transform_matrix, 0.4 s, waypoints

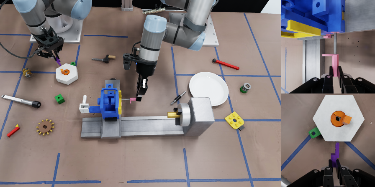R 258 -328 45, 1 4 -100, 67 -74 -2, 12. L 476 55 62, 53 -17 -83, -85 -3 -53, 13. Camera 869 17 792, -49 6 -87, 2 100 5
right matrix: 0.742 0.670 0.009 0.258 0.669 -0.742 0.039 -0.328 0.033 -0.023 -0.999 0.045; gripper: 0.012
left matrix: -0.067 -0.847 0.527 0.476 -0.985 -0.027 -0.168 0.055 0.157 -0.530 -0.833 0.062; gripper: 0.013

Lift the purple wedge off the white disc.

right matrix: 0.837 0.547 0.014 0.267 0.547 -0.837 0.036 -0.305 0.032 -0.023 -0.999 0.059; gripper: 0.000
left matrix: -0.076 -0.815 0.574 0.476 -0.986 -0.024 -0.166 0.046 0.149 -0.578 -0.802 0.062; gripper: 0.000
